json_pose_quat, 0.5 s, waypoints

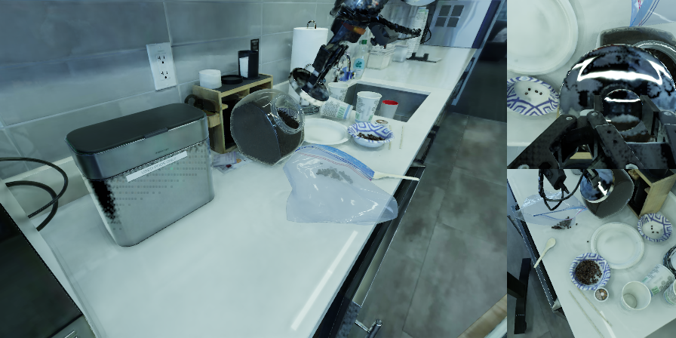R 623 93 239, 37 21 -91, -46 89 2, 42. Camera 89 559 400, 74 -38 -55, -46 -89 0
{"arm": {"position": [0.623, 0.093, 0.239], "rotation": [0.208, -0.227, 0.949, 0.063], "gripper": 0.042}}

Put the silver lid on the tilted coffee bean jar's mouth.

{"arm": {"position": [0.594, 0.140, 0.252], "rotation": [0.225, -0.231, 0.945, 0.055], "gripper": 0.002}}
